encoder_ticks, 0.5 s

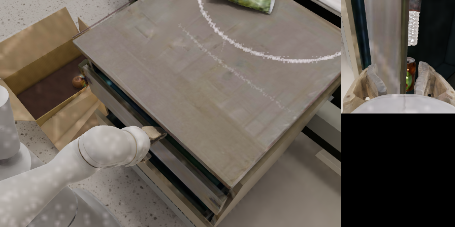R joints -39 -17 75 138 -33 17 -21, 321 -88 -106, 64 2 -76, 76 1 64, 67. Camera 105 -381 670, 35 37 -86, 73 -69 0
1602,1857,2906,3618,1673,2237,1808,67

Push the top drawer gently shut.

1749,1674,2747,3684,2135,2271,1402,100
